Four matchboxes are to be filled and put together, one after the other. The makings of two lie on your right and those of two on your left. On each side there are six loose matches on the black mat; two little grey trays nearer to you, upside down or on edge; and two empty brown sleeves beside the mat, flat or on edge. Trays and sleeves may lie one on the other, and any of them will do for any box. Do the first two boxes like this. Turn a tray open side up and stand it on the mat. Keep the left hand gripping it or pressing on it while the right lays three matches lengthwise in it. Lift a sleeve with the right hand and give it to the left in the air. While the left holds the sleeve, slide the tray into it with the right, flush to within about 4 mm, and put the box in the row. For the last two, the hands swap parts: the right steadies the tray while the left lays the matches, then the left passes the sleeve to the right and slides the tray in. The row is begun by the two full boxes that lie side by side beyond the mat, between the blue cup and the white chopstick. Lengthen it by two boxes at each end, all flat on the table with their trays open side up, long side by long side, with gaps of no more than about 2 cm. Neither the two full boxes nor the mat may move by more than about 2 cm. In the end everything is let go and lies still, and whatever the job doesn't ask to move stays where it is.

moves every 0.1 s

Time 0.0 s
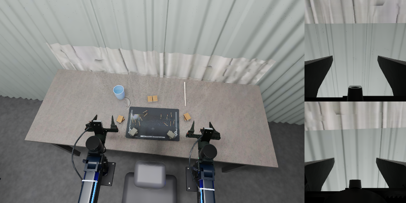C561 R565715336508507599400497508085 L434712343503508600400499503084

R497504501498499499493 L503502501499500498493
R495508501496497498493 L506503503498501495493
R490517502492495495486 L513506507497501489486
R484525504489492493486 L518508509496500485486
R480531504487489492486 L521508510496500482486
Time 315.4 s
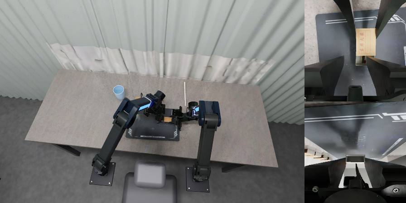C561 R528777363422561510487500401036 L519777369540591494486499401041

L496498501
L496499502
L496499503
R504507497498500496490 L500499506
R504507497498500496490 L501502506
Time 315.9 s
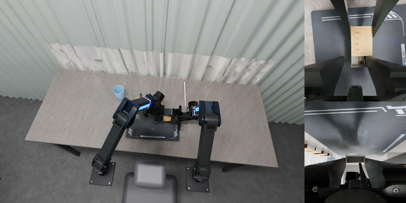C561 R527775364419558511487501401036 L518777368539592492486497401041

R504506497498501496490 L501502507503500499500
R503505498498501497490 L500503508
R502504498 L500504508
R501502499 L501502508
L502500508
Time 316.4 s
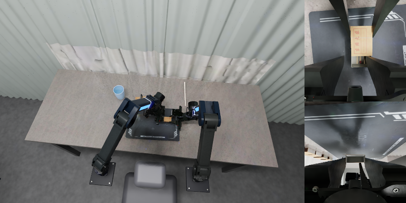C561 R528777364422562510487500401036 L519780367540591492485497401041

L503499508
L503498508
R499499499 L503498508
R499498499 L503497507
R498498499 L502497508503500499500
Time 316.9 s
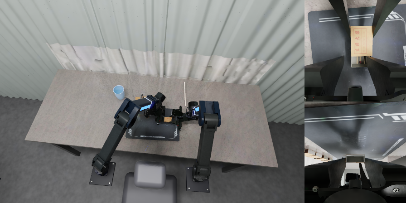C561 R528777364422562510487500401036 L519780367539592492485497401041

R498498499 L502497508503500499500
R498498500 L502497508503499498500
R498498500 L502497507
R498498500 L501497507
R498498499 L501497505
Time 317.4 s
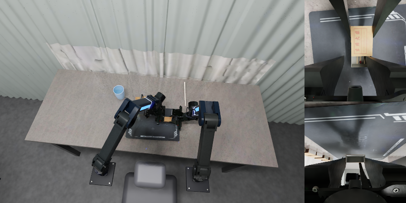C561 R528777364423562511486501401036 L519780368539592492485498401041

R498498499 L501498505
R498498499 L501498504
R498499498 L501498504
R498499498 L501498503
R498499498 L501499503
R499499498 L501499502
R499499498 L501499502
R499499498 L501499502
R499499498 L501499502
R499500498 L501500502
R499500498
R499500498
R499500498
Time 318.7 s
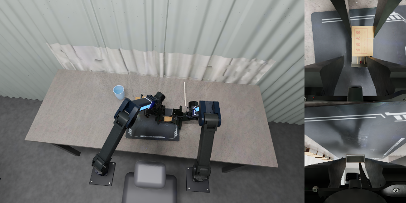C561 R528777364422562511486501401037 L520780368540591493486499401041

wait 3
R499500499 L499497501
L497494501
R499500500 L489485502
R500501501 L482477502
R503504507500504498490 L472476501
R510511517503509492490 L467481492496502500500
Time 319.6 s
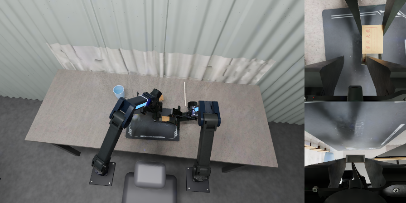C561 R524772363415552509488497401037 L515773371541591497487503401041

R515517519503511488490 L467485492496502501500
R516516527505514487490 L465489488494502501500
R517516533505517487490 L464491483493503501500
R518516536505518487490 L463491483493503500500
R518516539505520487490 L462491484494502499500
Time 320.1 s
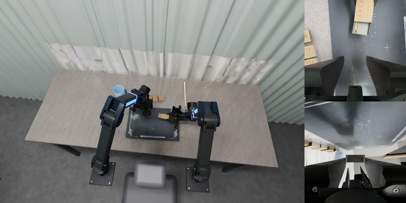C561 R523773368416550520473494404037 L496767375539592500488505401041

R518516540505523487490 L462492484494502499500
R518515538505522487490 L470494484493503499500
R520513543505525488490 L478495484493503499500
R520513547505528489490 L483495483493503498500
R520512550505531490490 L491496483494502498500
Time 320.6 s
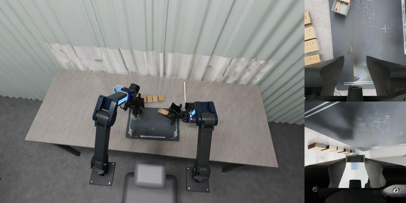C561 R523775376422552536454493411037 L483765375538592500487505401041

R521510552506532490490 L498497483494502498500
R523507553506533491490 L502498484494502498500
R523506554506534492490 L503498484493502498500
R524503555507535492490 L503498484493501498500
R524502554508535492490 L503498485494501498500
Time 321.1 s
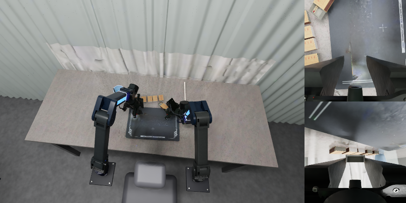C561 R522779390439554558427492432037 L482765374539592498487503401041

R525501553508536493490 L502499488495501499500
R526501552508536494490 L501499493497501499500
R527500551508536495490 L500499496
R528500549508537495490
R528501545508536495490
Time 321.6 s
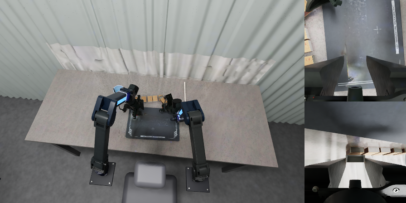C561 R521783404462555574409492459037 L482765372540592494486500401041

R528501540508534495490
R529498531508528495490
R530500524507524494490
R529503521506522494490
R529504518506521494490
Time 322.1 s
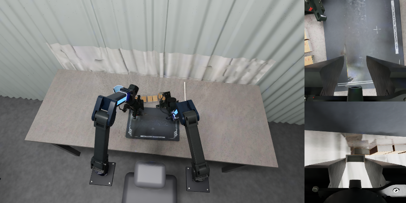C561 R520785411474552581404492474037 L482765371540592494485500401041

R530507513505519494490
R530509510504518493490
R530510509503517493490
R531510507502516493490
R532512506501516493490
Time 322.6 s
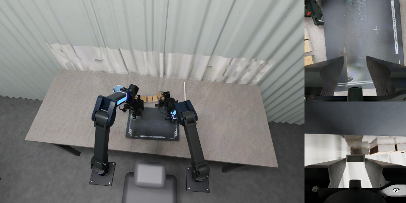C561 R519785413476549584403492476037 L482765371540591494485500401041

R531513505500516492490
R532513505500516492490
R532513503500515492490
R533513503499515492490
R532512503499515492490
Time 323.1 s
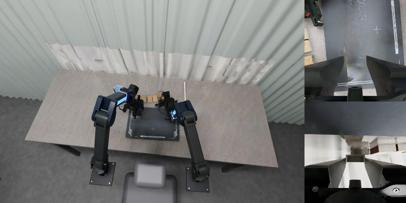C561 R518785414476548584403492477037 L482765371540591494485500401041

R533513502499515492490
R533513502499515492490
R532512502499515492490
R532512502499515492490
R532512502499515492490
R532512502499515492490
R532512502499515492490
R532511502499515492490
R532512502499515492490
R500500500500500500490
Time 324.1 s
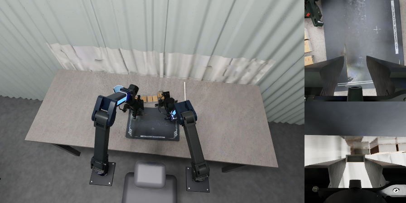C561 R518785414475547585403492476037 L482765371540591494485500401041

hold
R503502500
R514502504501508496490
R516502505501509495490
R516502505501509496490
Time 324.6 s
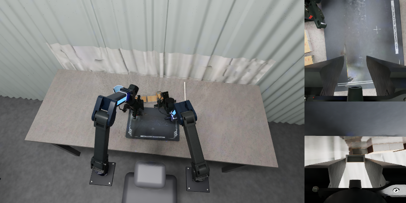C561 R515785413469548582405489470037 L482765371540591494485500401041

R516502505501508496490
R515502505501508496490
R515502505501507497490
R513502504501506497490
R511502503501505498490
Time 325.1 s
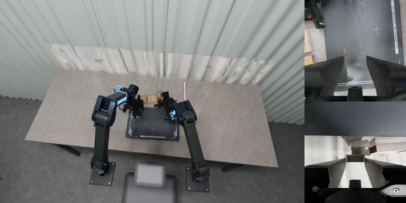C561 R516785413473547584404491474037 L482765371540591494485500401041

R509501503500504498490
R506501502
R505501501
R503501500
R502501500
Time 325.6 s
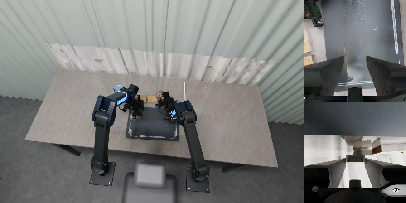C561 R518786414476547585403492477037 L482765371540591494485500401041

hold
hold
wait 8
R500499499
R500497499
R499492499
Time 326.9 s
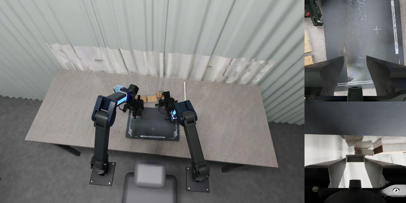C561 R519785414477549584403493478037 L482765371540591494485500401041

R498488500
R496483499
R494477499501498501490
R491473498501497499490
R489469498501496499490
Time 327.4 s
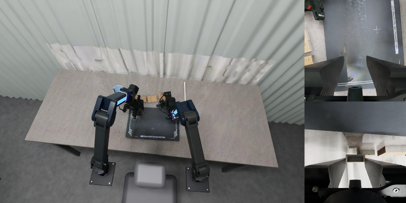C561 R523784409483558580402496482037 L482765371540591494485500401041

R486465499503496499490
R485463500504495499490
R484467503505495500490
R485471506506496502490
R484475508507496503490
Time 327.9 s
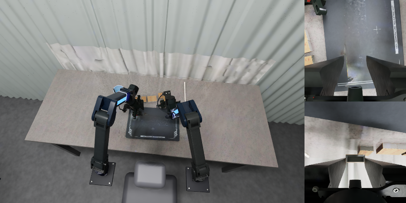C561 R524780406488564576402502482037 L482765371540591494485500401041

R483476510508495504490
R482476511509495505490
R482475511509495505490
R482475512509495506490
R482475512509495506490
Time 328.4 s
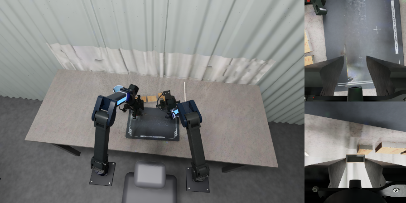C561 R523778406486562577402502481037 L482765371540591494485500401041

R485480510507496505490
R491487507505498503490
R496493504503499501490
R498496502
R498498501
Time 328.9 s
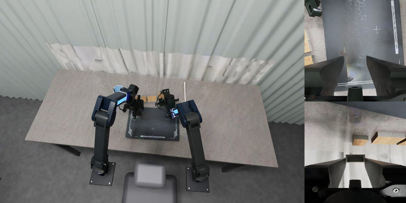C561 R520774408482558580402500478037 L482765371540591494485500401041

hold
hold
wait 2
R500500496500498500490
R500500493500495500490
R500501485499490500490
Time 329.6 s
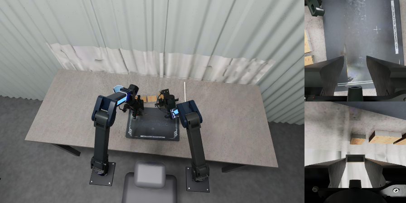C561 R519773407478557579404500474037 L482765371540591494485500401041

R501502478499486499490
R501502474499483499490
R499501472499480499490
R499501471500479499490 L500500500
R499501470500479499490 L501500500
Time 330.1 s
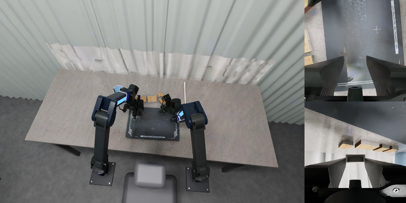C561 R519774394458559569415500448037 L482765371540591494485500401041

R499501470499479499490 L503502502500501500500
R498501470499479499490 L505503503500502500500
R499502468499479498490 L516510509500507501500
R499504466498479498490 L525516512500512502500
R499503477498487499490 L519513507500509502500
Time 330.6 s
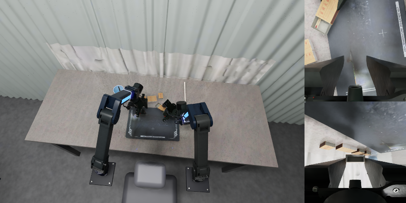C561 R518773382440560553435501424037 L489768375539592491477501403041

R499503481498489500490 L515512505500508502500
R500503482499489500490 L515511508500508502500
R501503481498489500490 L516513508500509502500
R500503483498491500490 L514511504499508502500
R500502487498494500490 L507508502499505502500
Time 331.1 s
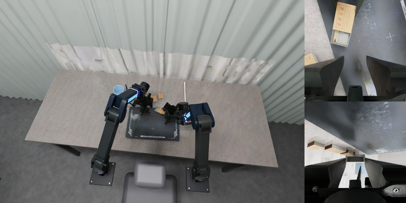C561 R517773376433560544446502416037 L496772379537592488466501406041

R500502487498494500490 L505507502499504502500
R501502486498493500490 L505506502500503502500
R501502485498493500490 L505506501500503502500
R500502486498493500490 L505506500500503501500
R500502486498494500490 L504506501500503501500
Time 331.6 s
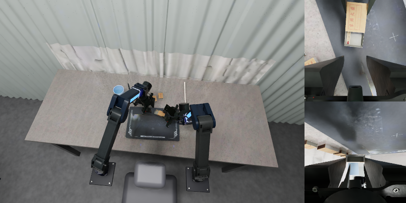C561 R517773372430561537455502411037 L498774380535593486462501408041

R500502487497494501490 L502505500
R501502488498494501490 L501503499
R500501490498496501490 L500503499
R500501494 L500503499
R500501495 L500503499
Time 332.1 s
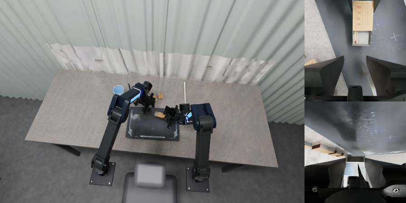C561 R517773369428561533460502409037 L499774380535593486461501408041

R500501495 L500503499
R500501495 L501502499
R500501495
R500501496
R500501498
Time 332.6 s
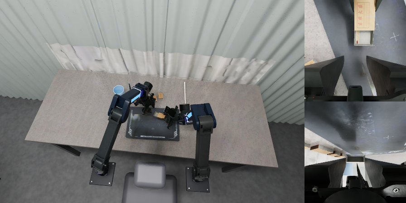C561 R517774369427561532460500408037 L499774380534593486460500408041

hold
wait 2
L503502499499500498500
L506504497498500495500
L509505496497500493500
L511506496497500491500
